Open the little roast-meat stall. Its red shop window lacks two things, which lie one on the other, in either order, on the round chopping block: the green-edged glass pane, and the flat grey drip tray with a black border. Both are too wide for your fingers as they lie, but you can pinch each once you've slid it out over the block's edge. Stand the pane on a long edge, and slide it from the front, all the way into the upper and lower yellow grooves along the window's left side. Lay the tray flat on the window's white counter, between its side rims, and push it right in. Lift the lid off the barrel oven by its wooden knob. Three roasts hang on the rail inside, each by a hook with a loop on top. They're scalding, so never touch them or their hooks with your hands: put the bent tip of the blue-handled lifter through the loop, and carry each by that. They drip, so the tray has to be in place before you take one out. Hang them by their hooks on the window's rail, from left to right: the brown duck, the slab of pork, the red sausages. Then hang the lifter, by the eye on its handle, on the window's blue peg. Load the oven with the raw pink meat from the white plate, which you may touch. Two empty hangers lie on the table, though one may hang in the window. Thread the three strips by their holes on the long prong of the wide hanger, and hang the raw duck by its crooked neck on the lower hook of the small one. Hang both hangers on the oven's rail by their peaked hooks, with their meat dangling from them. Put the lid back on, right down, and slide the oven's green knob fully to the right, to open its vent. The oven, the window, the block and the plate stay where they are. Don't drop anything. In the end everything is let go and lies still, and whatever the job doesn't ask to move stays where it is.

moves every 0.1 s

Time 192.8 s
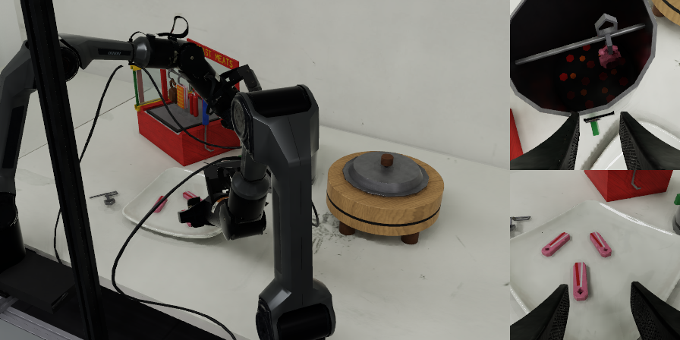C530 R477661496466542584593500537048 L496644544551583524520515403032

L467489491507516511500
L468490491507516511500
L468492490507516511500
L468493491508517512500
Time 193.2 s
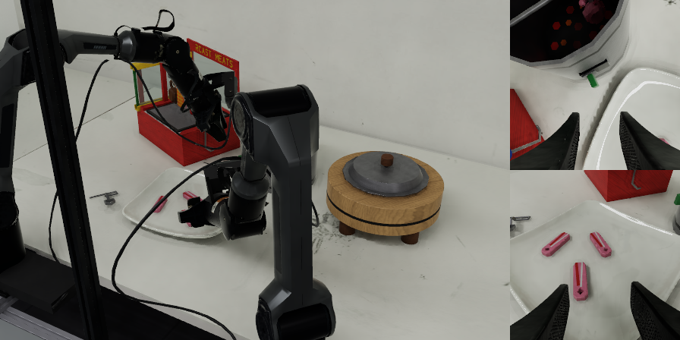C530 R477661496466542584593500537048 L484645541540590519499521402032

L467495491508517512500
L468495490508517512500
L469496489508517512500
L470497488508517513500
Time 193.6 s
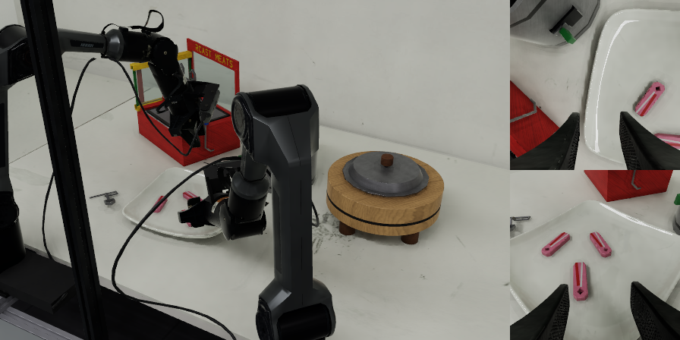C530 R477661496466542584593500537048 L471648537526595518476524406032

L470498488508517513500
L470499488508517513500
L470500487508518512500
L471500486508518512500
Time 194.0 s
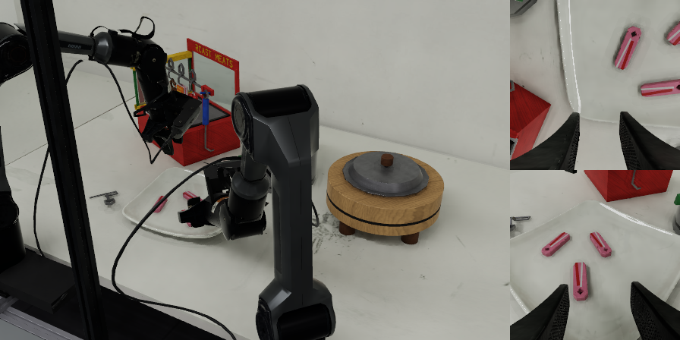C530 R477661496466542584593500537048 L459651535513597519458523412032

L472501485508518512500
L473502485508518512500
L474503484508518513500
L474504484508518513500
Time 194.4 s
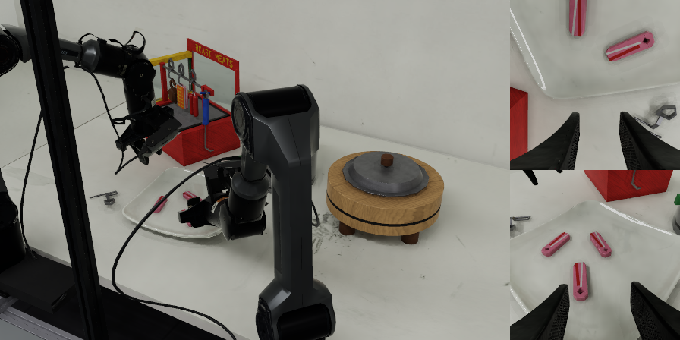C530 R477661496466542584593500537048 L446655529498597525436518425032

L474505483507518513500
L474507483507517512500
L475508482507517512500
L476509482507517512500
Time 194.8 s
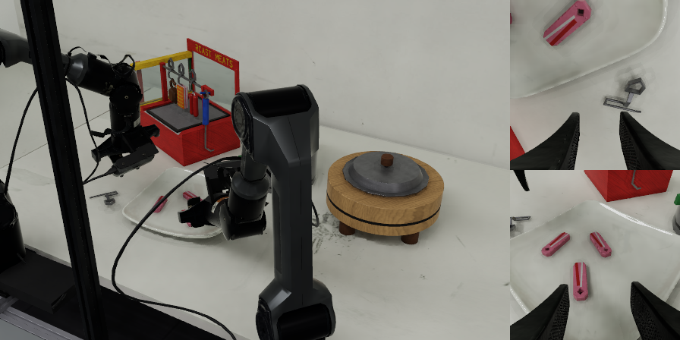C530 R477661496466542584593500537048 L434659523485594531421508439032

L488504489505512507500
L491504490505511505500
L492505490505510504500
L492506489505510504500
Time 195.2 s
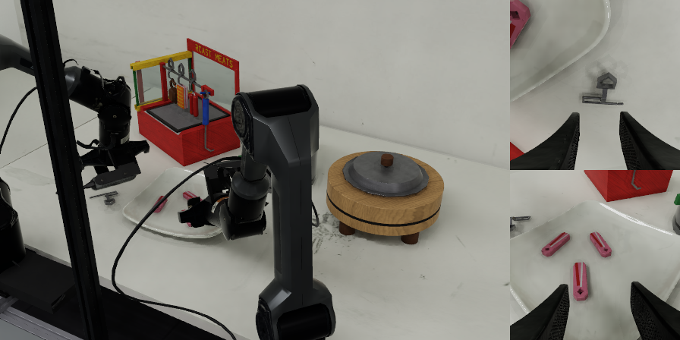C530 R477661496466542584593500537048 L427662520479591537414501449032

L498508493504508501500
L504508496502505498500
L508508498502504496500
L510507498501503496500
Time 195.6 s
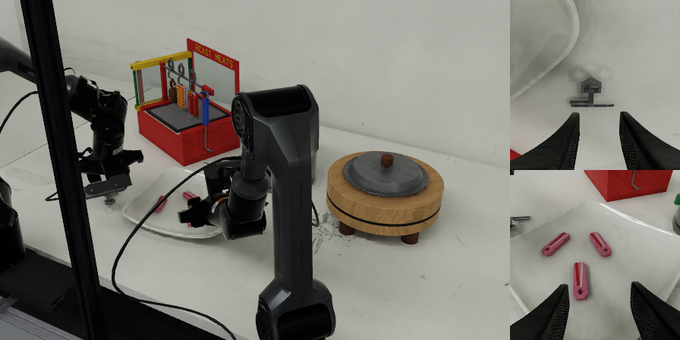C530 R477661496466542584593500537048 L424665518476588540412497453032

L510508498501503496500
L510508497500503496500
L510509497500503497500
L510508497500503497500
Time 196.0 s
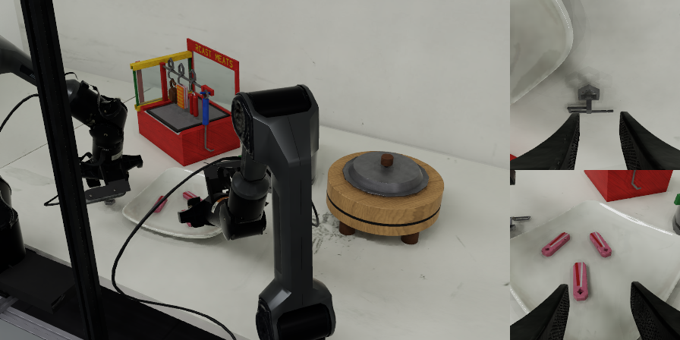C530 R477661496466542584593500537048 L423668518476588541411496454032

L510505498501503496500
L511503498501503496500
L512501498500502496500
L512501498500502496500
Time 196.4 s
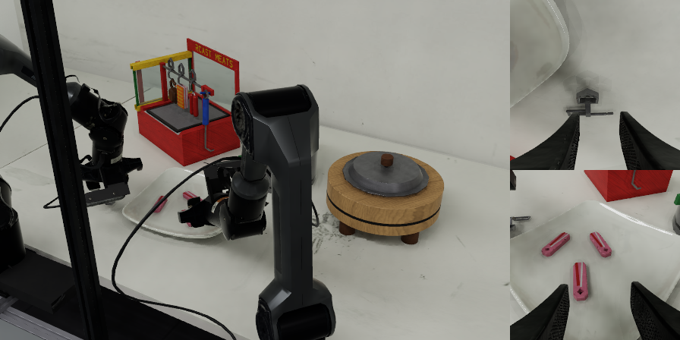C530 R477661496466542584593500537048 L423669518475588541411496455032

L512500498500502495500
L512500498500502495500
L510500499500501496500
L506499499
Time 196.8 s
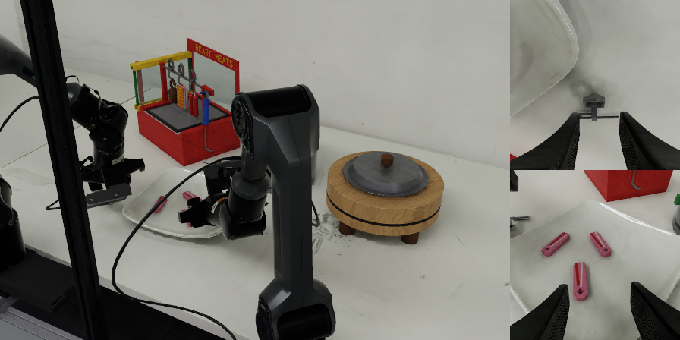C530 R477661496466542584593500537048 L425669517478588542410498456032

L504499500
L503499500
L502499500
hold
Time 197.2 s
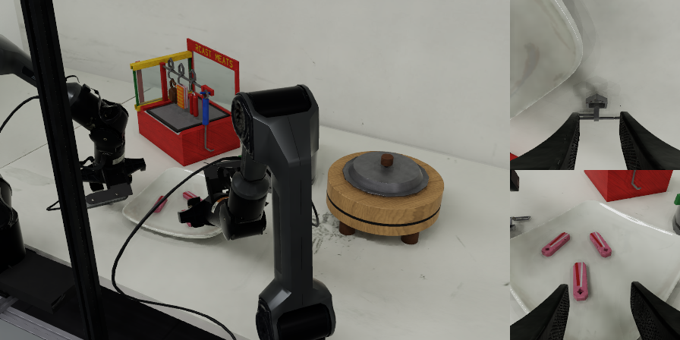C530 R477661496466542584593500537048 L425669517479588542410499456032

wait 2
L499509505
L496518510
L494524512
L491525512
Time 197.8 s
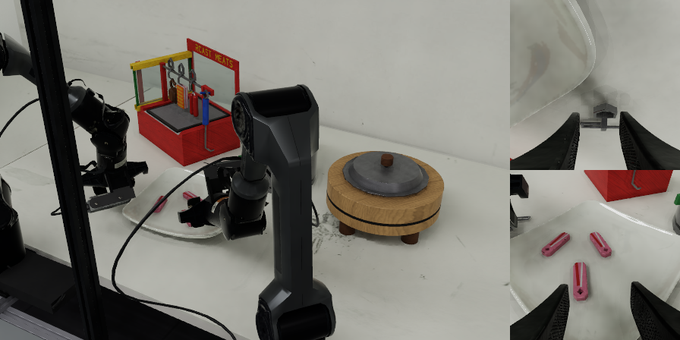C530 R477661496466542584593500537048 L426673519481589542410502456032

L491520509
L491515506
L492510503
L492506501
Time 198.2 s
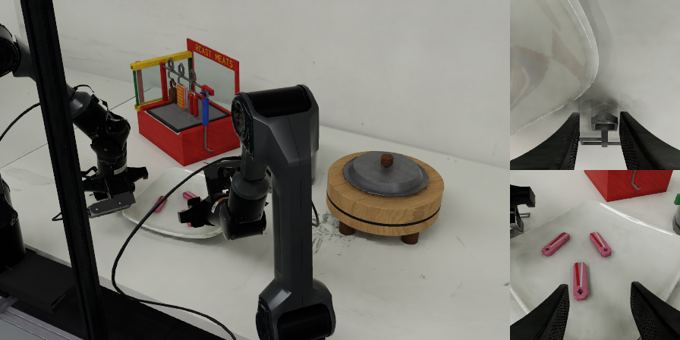C530 R477661496466542584593500537048 L426678522482589542410502456032

L493504500
L493504500
L492504500
L492504500499499502469
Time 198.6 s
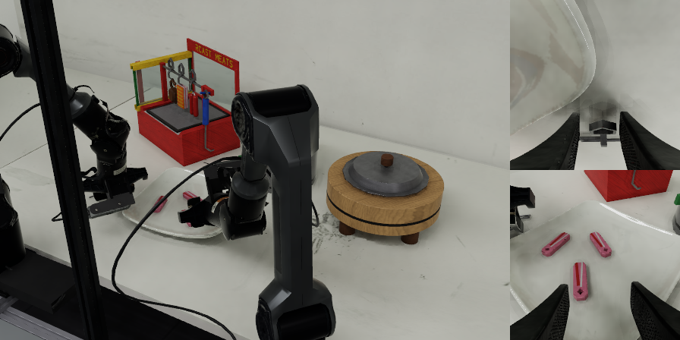C530 R477661496466542584593500537048 L425678522481589542410501456026

L494503500499499502469
L497502500499500501480
L497502499499500501480
L498501499499500501480
L498490500
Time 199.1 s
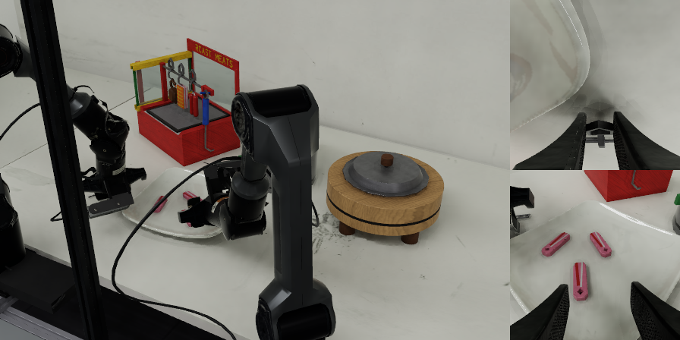C530 R477661496466542584593500537048 L424678522480589542410501456021

L499478500499499500490
L501471502499495496490
L505467504499491492490
L508470506499487488490
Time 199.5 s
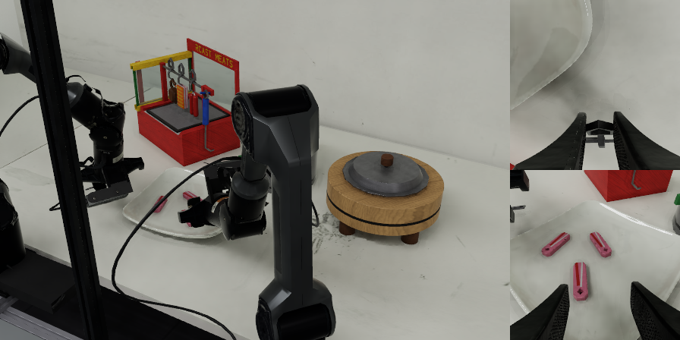C530 R477661496466542584593500537048 L424672523481590539413502452021

L509472507499485486490
L511474509499483483490
L512474509499483482490
L513474509498482481490
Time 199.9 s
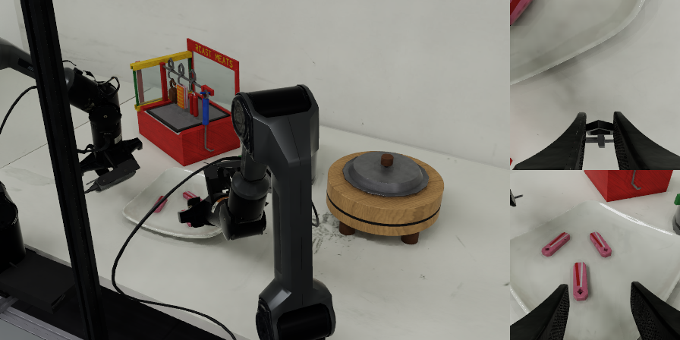C530 R477661496466542584593500537048 L426666525488594533424513436021

L513473509499482481490
L514473509499482480490
L514473509499482480490
L514472509499482480490
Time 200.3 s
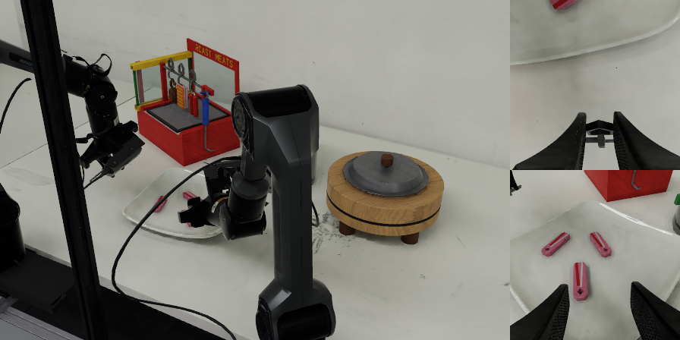C530 R477661496466542584593500537048 L428661528498596529442523422021

L514472510500482480490
L514471510500482480490
L515471511500482479490
R497500510495500496500 L516470511500481479490
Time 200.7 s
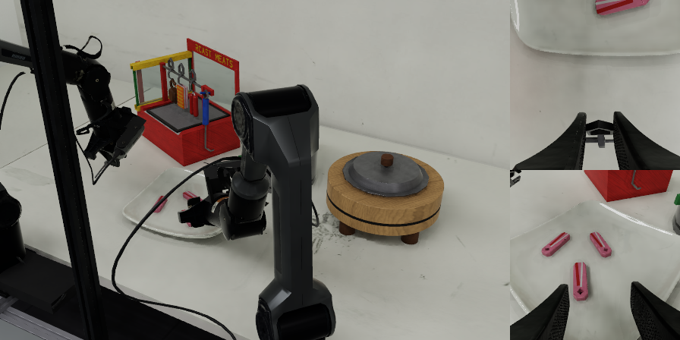C530 R477661496466543584593500537048 L430655530509596527463528411021

R495500519490499491500 L516469511501481479490
R493500527486499488493 L516468512501481479490
R494501529483498487493 L515468512501481478490
R494502527482497488493 L515468512502482478490
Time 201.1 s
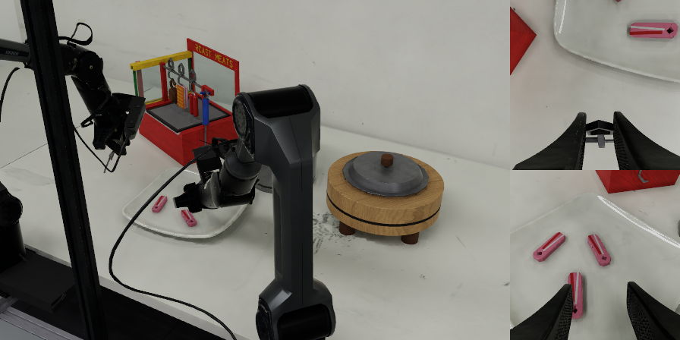C530 R474660505470557577591494540041 L433650533520594528488531406021

R494503526481496488500 L515467512502482478490
R495505525481495489494 L515467512502481479490
R496506525481494490495 L515466512501481479490
R496505525482492491494 L514466512501481478490
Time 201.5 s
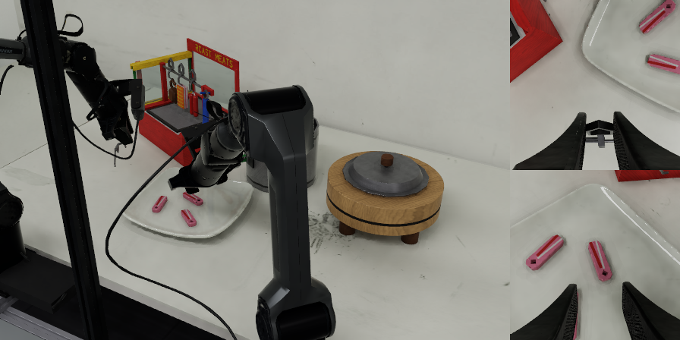C530 R472660513473571565588491547034 L435645536529590531510530405021

R495505525482491492500 L514465512502481478490
R495506523483489494494 L514464513502481478490
R495507521484489495495 L514464513502482478490
R497518514483488495500 L513464513502482478490
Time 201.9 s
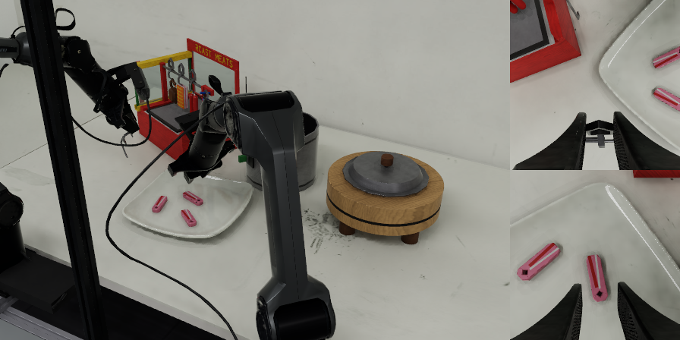C530 R469660522472583549581493559027 L438639539538585537534524409021

R498527508481487495500 L513463512502482478490
R500523502485491497500 L513462512502482478490
R502514498491495499500 L512462512502482477490
R502505498496499500500 L513462511502483477490
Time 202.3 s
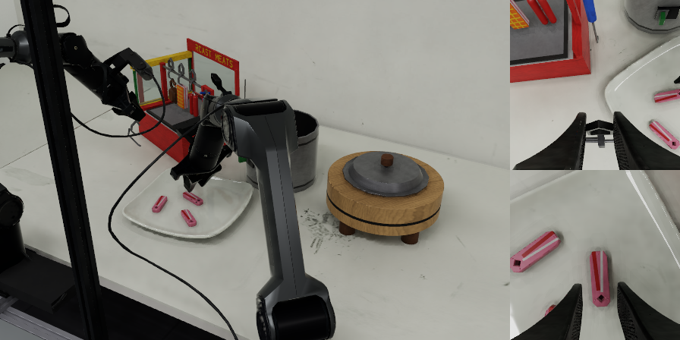C530 R468667524472590532573499568026 L441633543546577545557513419021

L513461511501483477490
L513462510501484477490
L513461510501484477490
L512460510502485477490
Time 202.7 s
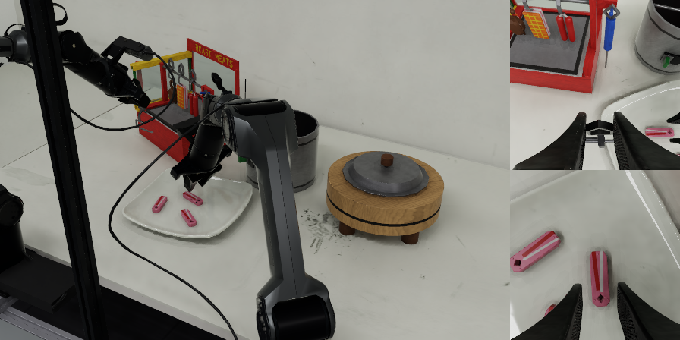C530 R468667524472590532573499568026 L442628546550570551572500430021

L512460509502486477490
L510466507503491483490
L509467506503493484490
L509467505504493485490
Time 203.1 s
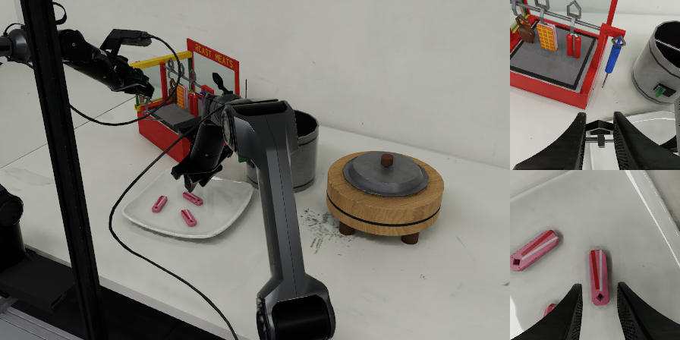C530 R469667524472591531573500568026 L444623548553563557579487441021

L509467505503493484490
L507470503504495487490
L506471503504496489490
L507471503504496488490
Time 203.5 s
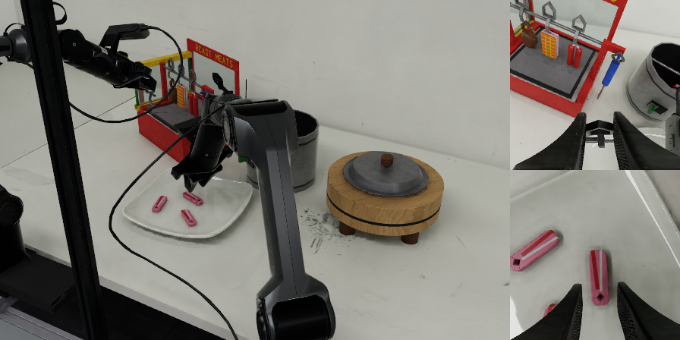C530 R469667524472591531573500568026 L446620550555558560582477447021

L508470503503495487490
L508470504503495487490
L507472503504496489490
L505475502504498492490
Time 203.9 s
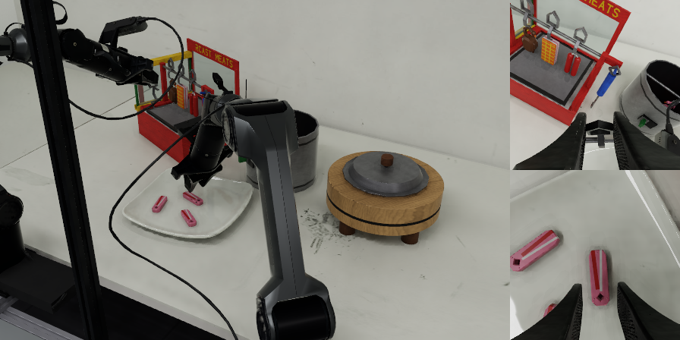C530 R469667524472591531573500568026 L447617551556554563583469453021

L505478500505500494490
L504479500505501495490
L504479500505501496490
L504480499504500496490
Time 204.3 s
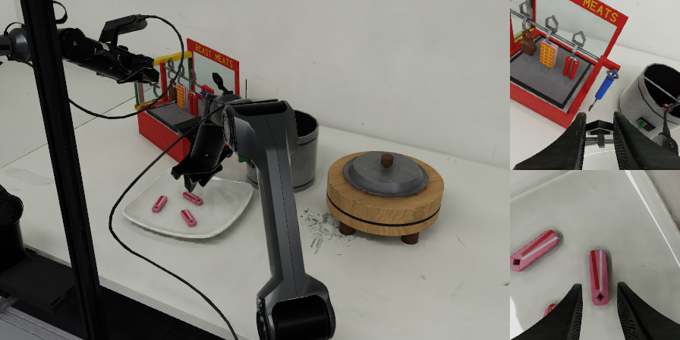C530 R469667524472591531573500568026 L447616551557553563582468453021

L503483499504500496490
L502488499503500497490
L501494500
L501497499
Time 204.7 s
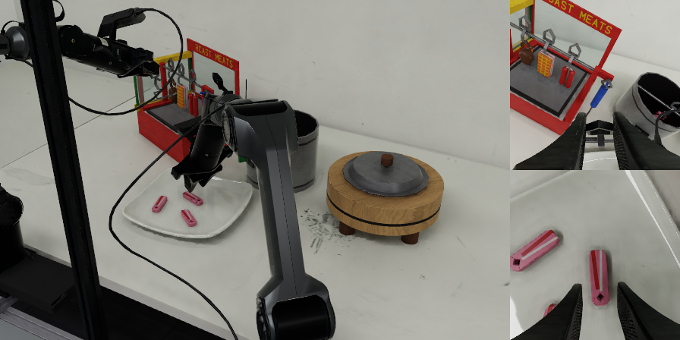C530 R469667524472591531573500568026 L448612551558549565581467452021

L500499499
hold
hold
hold
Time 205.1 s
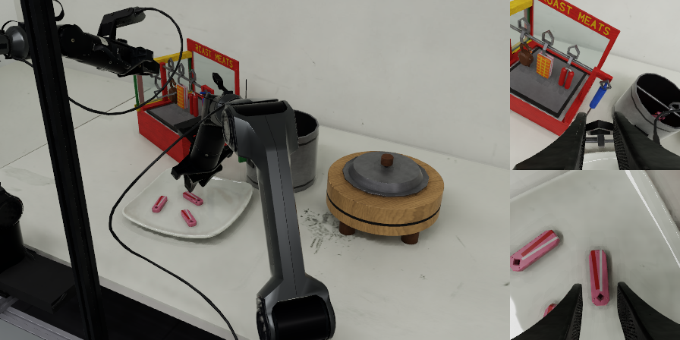C530 R469667524472591531573500568026 L448612551558549565581467451021

hold
R497509504500497500500
R495518508500495500500
R492522509501495500500
R491522508501496500500
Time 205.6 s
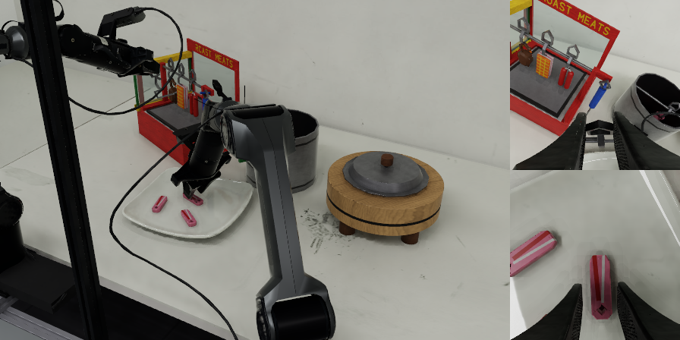C530 R467673525470591528571501570026 L448612551559549565581467451021

R492515507502497500500
R493509508503498500500
R495502506503499500494
R496499505503499500494
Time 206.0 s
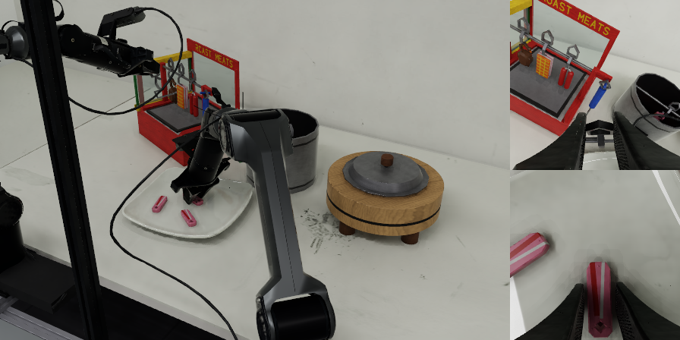C530 R467677526470591528571501571024 L448612551559549565581467451021

R496498503
R496498503
R496499503
R496498503
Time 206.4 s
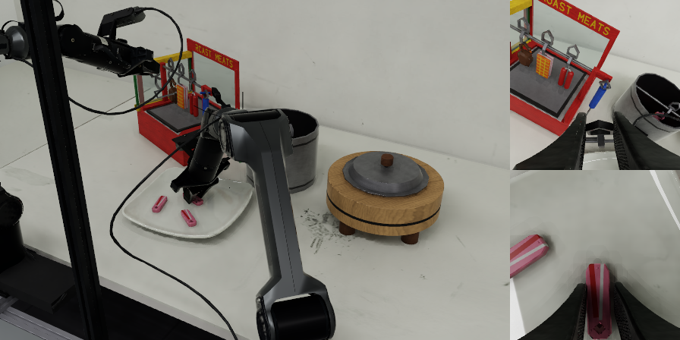C530 R467677527470591529571501571021 L448612551559549565581467451021

R496499502502499500479
R497499501501499500479
R499499500501499500483
R500500500500500500483
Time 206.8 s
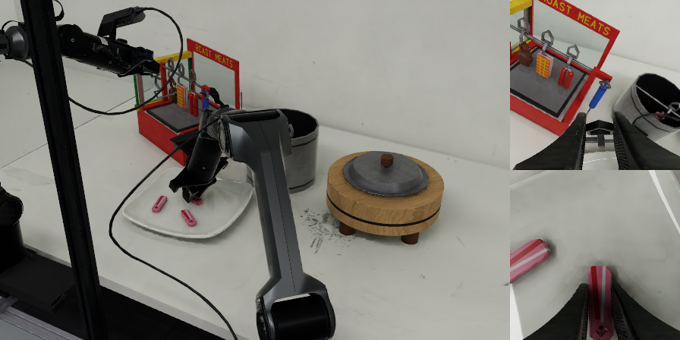C530 R466677527470591530570500571017 L448612551559549565581467451021

R500500500500500500483
R501488499
R502477499499501501490
R502471499497505504490
R503468499496509508490
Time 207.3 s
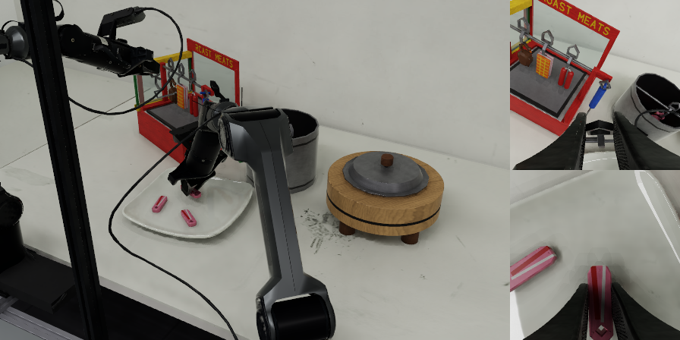C530 R465671528468590530571501571017 L448612551559549565581467451021

R504472500494514511490
R505476500493516514490
R505478500493518516490
R504478500493518517490
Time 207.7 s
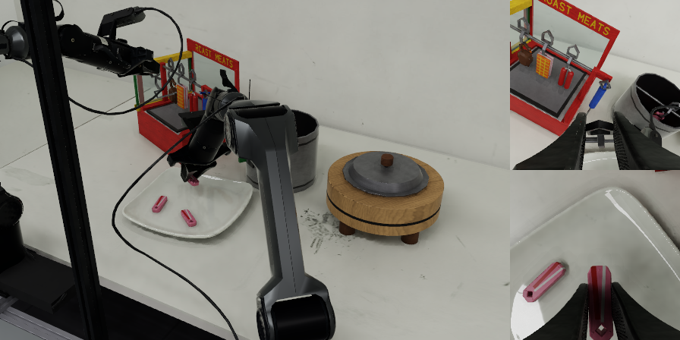C530 R465664529461586532580515558017 L448612551559549565581467451021

R504479500492519517490
R504481501492519517490
R504482500492519517490
R504482500492519517490
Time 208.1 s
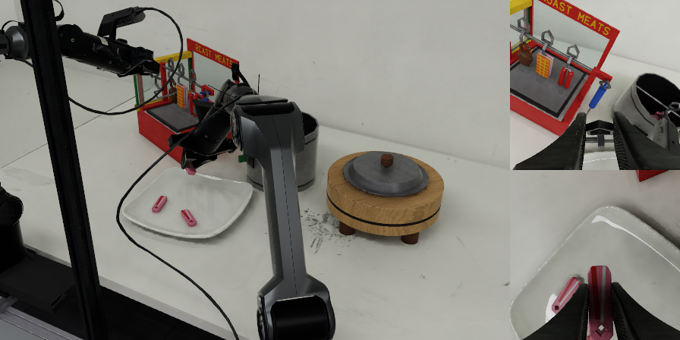C530 R465658530452581535586534539017 L448612551559549565581467451021

R504481501492519517490
R505480502493519517490
R505480502493519517490
R505481503493519517490
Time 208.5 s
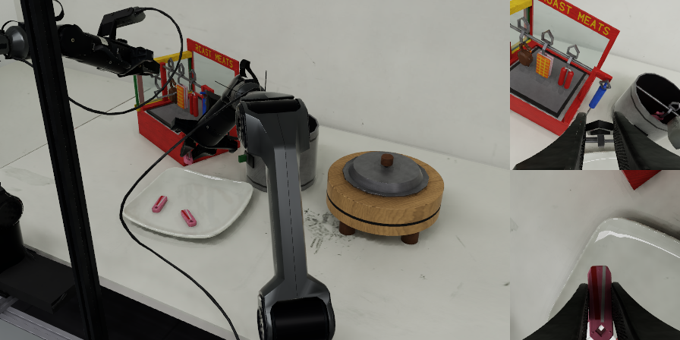C530 R465652531446574540584551519017 L448612551559549565581467451021

R505481503493519517490
R505481503493519517490
R505480502493519517490
R505480502493519517490
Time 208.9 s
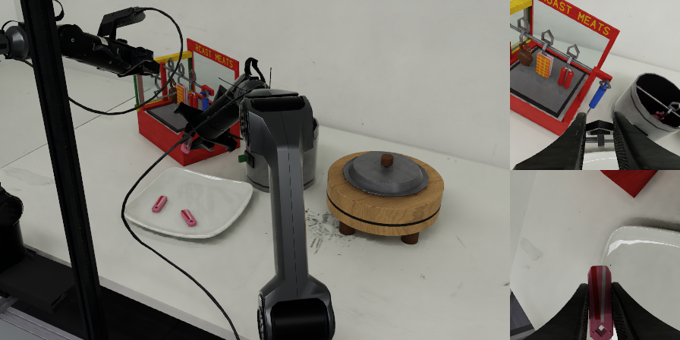C530 R465646532442567547575566499017 L448612551559549565581467451021

R505480502493519517490
R506481503493519517490
R504481502493518517490
R503481502493518517490
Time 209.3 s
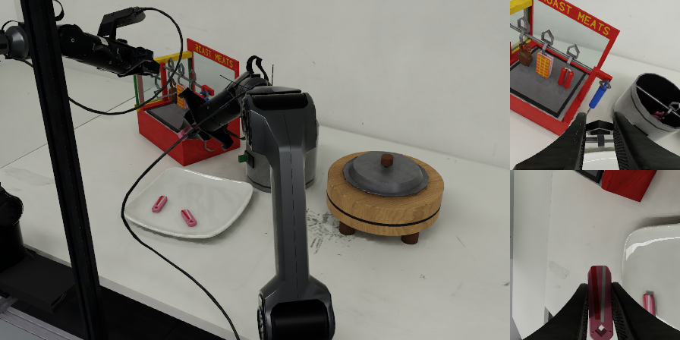C530 R465639533441560554560577481017 L448612551559549565581467451021

R504481502493518517490
R504481502493518517490
R504481502493518517490
R502481501493518517490
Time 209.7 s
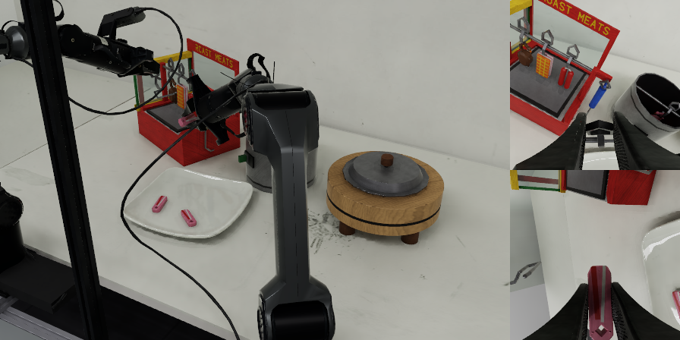C530 R467634535443554562543584467017 L448612551559549565581467451021

R501481500493518518490
R501482500493518518490
R500482501494517517490
R500483503494516515490
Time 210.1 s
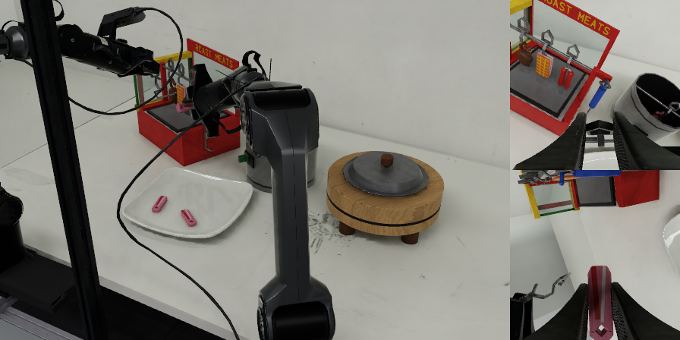C530 R466627536447547571517587454017 L448612551559549565581467451021

R497489503496511511490
R495496503497507507490
R494498503499503502490
R494499504499502502490
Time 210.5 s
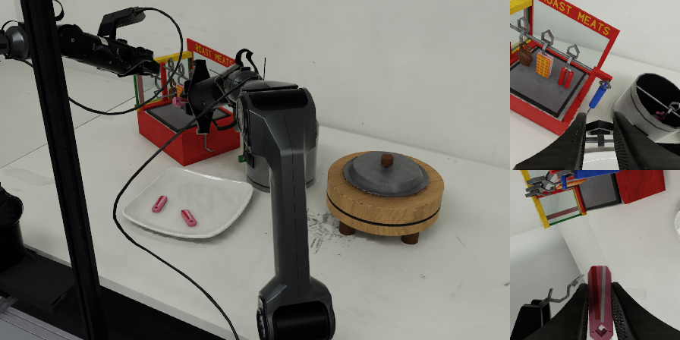C530 R464626537450545574506587450017 L448612551559549565581467451021

R493501505
R495502505
R497502503
hold
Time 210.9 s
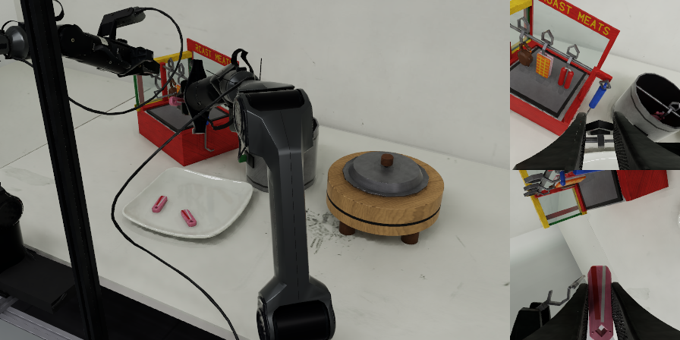C530 R463626538450545574504586450017 L448612551559549565581467451021

hold
hold
R505498507499501500490
R508496512
R509497511
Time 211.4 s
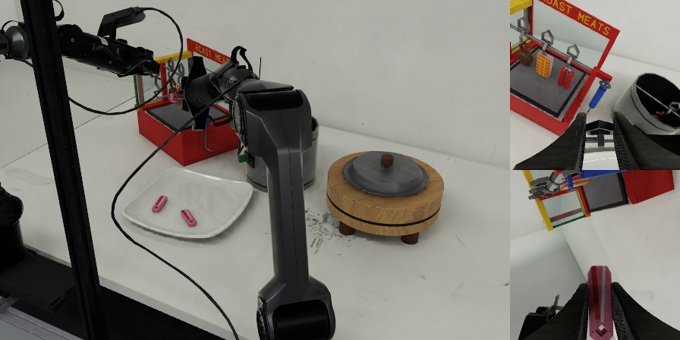C530 R463625540450545574504587450017 L448612551559549565581467451021

R509499509498499499490
R509500508497499498490
R508500508497499499490
R507501507497499499490
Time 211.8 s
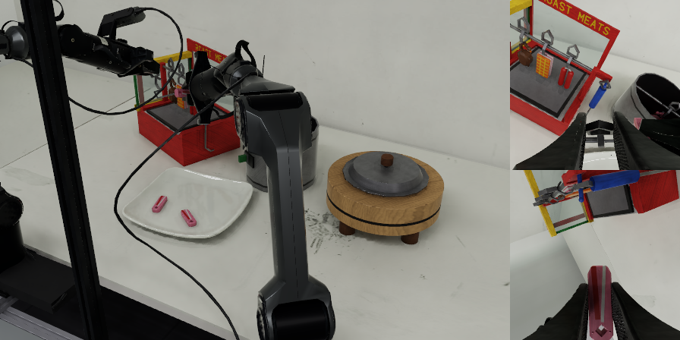C530 R465624544451546574505586450017 L448612551559549565581467451021

R506502505
R503503504
R500503504
R499503504
